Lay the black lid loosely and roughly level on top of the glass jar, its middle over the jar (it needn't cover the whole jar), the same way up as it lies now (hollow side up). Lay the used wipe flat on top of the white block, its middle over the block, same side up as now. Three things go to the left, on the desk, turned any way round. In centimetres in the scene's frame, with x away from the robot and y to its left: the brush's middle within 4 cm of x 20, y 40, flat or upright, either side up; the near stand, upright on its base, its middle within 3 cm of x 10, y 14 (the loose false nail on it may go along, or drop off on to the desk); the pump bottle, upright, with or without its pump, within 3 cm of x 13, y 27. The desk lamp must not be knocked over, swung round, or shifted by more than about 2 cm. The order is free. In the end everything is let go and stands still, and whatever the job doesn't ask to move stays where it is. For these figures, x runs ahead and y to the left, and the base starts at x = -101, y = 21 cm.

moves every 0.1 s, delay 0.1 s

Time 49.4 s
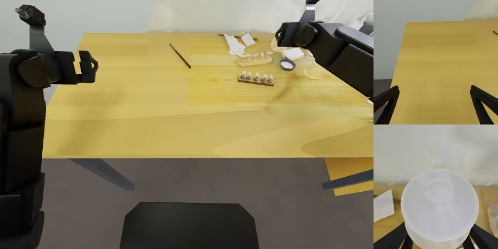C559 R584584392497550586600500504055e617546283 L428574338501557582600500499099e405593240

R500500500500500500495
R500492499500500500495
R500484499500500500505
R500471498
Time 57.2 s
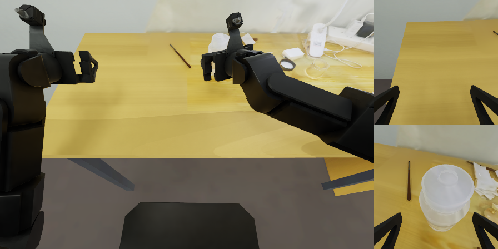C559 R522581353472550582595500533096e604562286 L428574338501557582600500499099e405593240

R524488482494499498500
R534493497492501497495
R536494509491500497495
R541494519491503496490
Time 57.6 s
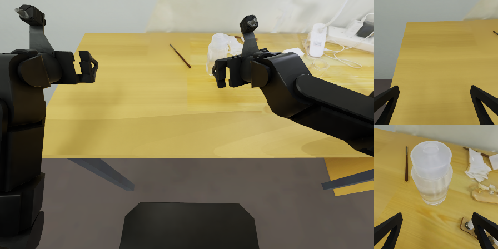C559 R530581346471561574593501536093e612557282 L428574338501557582600500499099e405593240

R544496522491505495490e519482492
R543498521490504495490e516484492
R543499520490504496490
R546497521490504496490
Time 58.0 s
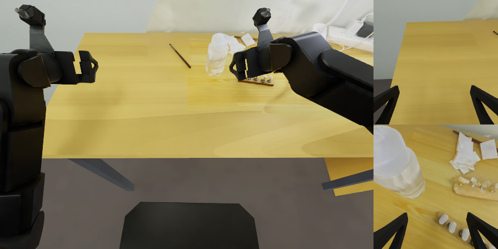C559 R542583350475574563593500537078e618551280 L428574338501557582600500499099e405593240

R545496521490504496490
R546496521491505495490
R544497520490504496490
R544498519489504496490
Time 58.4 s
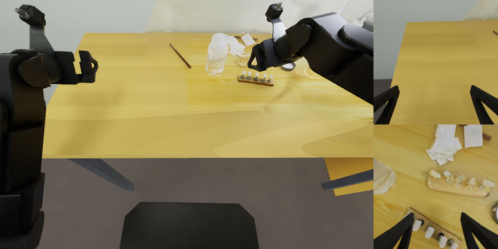C559 R555585355480585549593500537062e621545279 L428574338501557582600500499099e405593240

R544499519490505496490
R532497514495505497490
R528499510495504497490
R526501507493502497490
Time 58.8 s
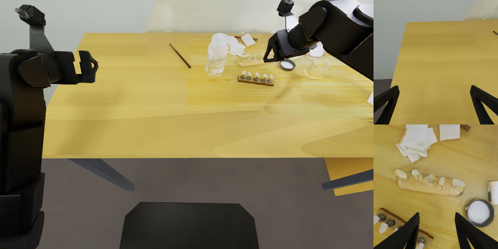C559 R566585360486591539594500535046e622540281 L428574338501557582600500499099e405593240

R527498510494503498494
R522497509496503499500
R517498507496503499493
R514498505496502499495
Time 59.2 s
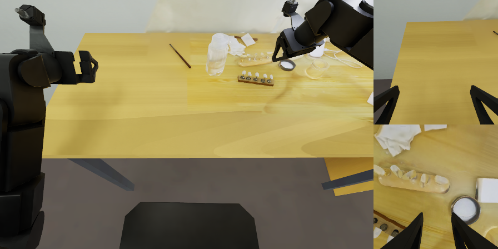C559 R573586362489594532594499534037e622538282 L428574338501557582600500499099e405593240

R513496505497502500500
R511496505498501500500e501485503
R511497505498501500500e501484504
R513496505498501498500
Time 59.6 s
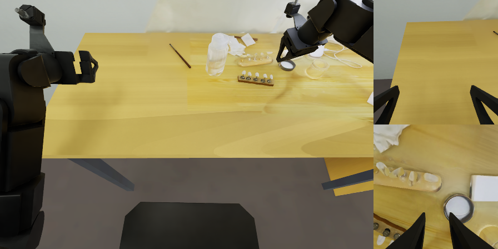C559 R576587363490596527594500534032e621535283 L428574338501557582600500499099e405593240

R510496504
R507497502
R505496501
R504495501
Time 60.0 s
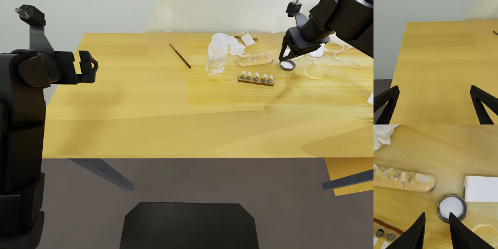C559 R578587364492596526594499534032e621533283 L428574338501557582600500499099e405593240

R504495501
R504495501
R503496502
R503498501
R502499500
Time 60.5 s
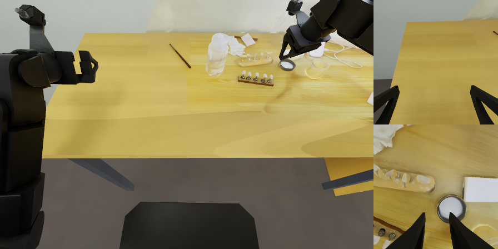C559 R578586365491596527594499534032e621533284 L428574338501557582600500499099e405593240

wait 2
R502509499
R503518498
R503524497
R504528496
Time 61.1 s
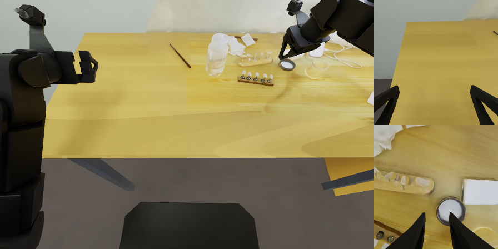C559 R578588365490596528594500534032e621533283 L428574338501557582600500499099e405593240

R502525496
R500519498
R498512499499500499495
R499508499499500499495
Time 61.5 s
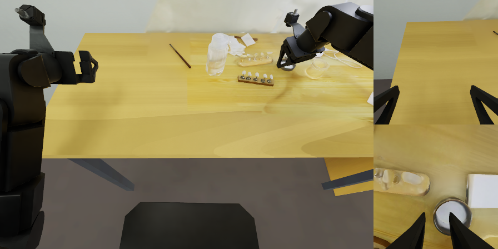C559 R580595364490596527595500533032e621536283 L428574338501557582600500499099e405593240

R498506499500500499490
R498505499500500499490
R497506499499499500490
R497506499499499500490
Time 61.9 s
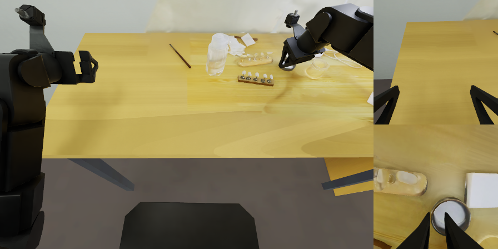C559 R580595364491596527595500532018e621536283 L428574338501557582600500499099e405593240

R497505499500500500491
R497505499500500500493
R498505498499499500495
R498505498499499500495
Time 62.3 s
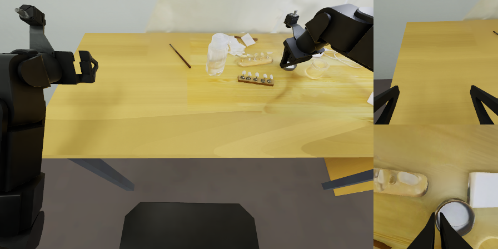C559 R580595364491596527594500533006e621536283 L428574338501557582600500499099e405593240

R498504499499500500495
R498504499
R498504499
R498504499499500500505
R498493499
R498481499
R498467500501506500500
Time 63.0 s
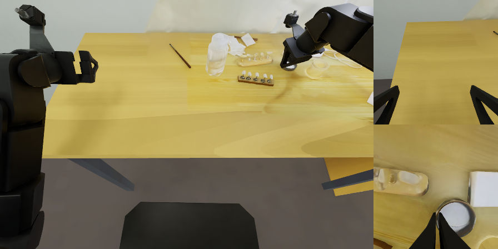C559 R580595364492596525595500532004e621535283 L428574338501557582600500499099e405593240

R499456503503512501500
R494455506504510502500e502477503
R495462507504509501500e501477504
R499478502503504499500
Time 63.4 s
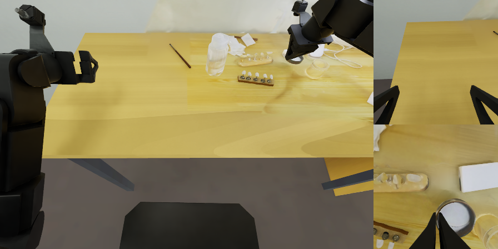C559 R579585364495597525599500516004e621532284 L428574338501557582600500499099e405593240

R498490500
R500495499
R502495499
R502495500
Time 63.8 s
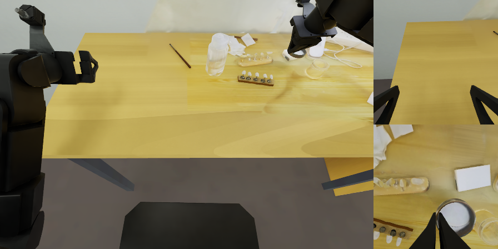C559 R579582364497596527599500514004e620529285 L428574338501557582600500499099e405593240

R502495500
R502495500
R502496499
R501498500
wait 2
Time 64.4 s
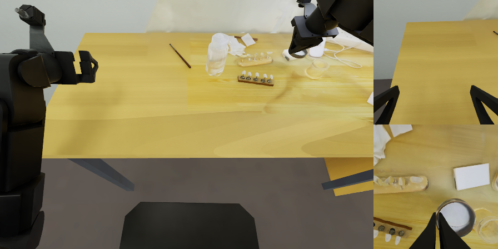C559 R579581364497596527599499514004e621529284 L428574338501557582600500499099e405593240

hold
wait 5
R509500497
R519500493
R532500490
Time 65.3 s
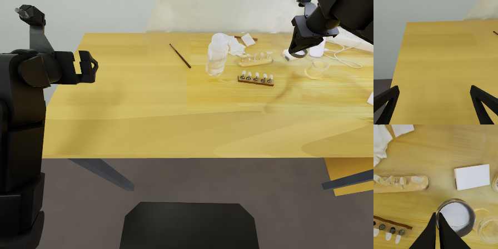C559 R580581364496596527599500515004e622528283 L428574338501557582600500499099e405593240

R533500489
R520500493
R515501494e508492491
R513502493e508492491
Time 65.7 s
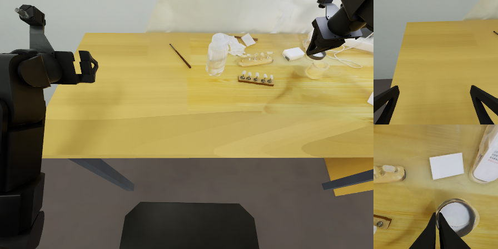C559 R591580361496596528599500514004e627526277 L428574338501557582600500499099e405593240

R521502491
R517498495
R508503497
R504506499
